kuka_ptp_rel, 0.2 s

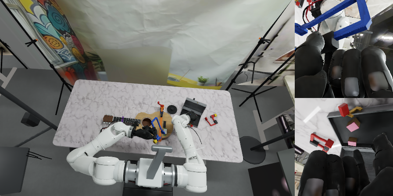R joints -75 -73 68 -89 -108 51 67, 502 -318 99, 38 11 -92, -40 92 -5, 33, tips 13 -135 209, 28 -161 197, 12 -122 113, 25 -126 115, 25 -115 98. L joints 74 -35 -47 -118 122 -4 53, 301 -12 293, 48 -65 -59, -35 -76 55, 16, tips -9 154 187, 1 166 190, -9 130 109, -4 126 98, 9 126 85. Camera -80 13 1416, 50 3 -87, 7 -100 0

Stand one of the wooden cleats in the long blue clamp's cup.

R: PTP_REL {A1 1.89, A2 -5.30, A3 6.26, A4 6.12, A5 -3.14, A6 -3.13, A7 0.05}
R: GRIP(36.9)
L: GRIP(0.0)
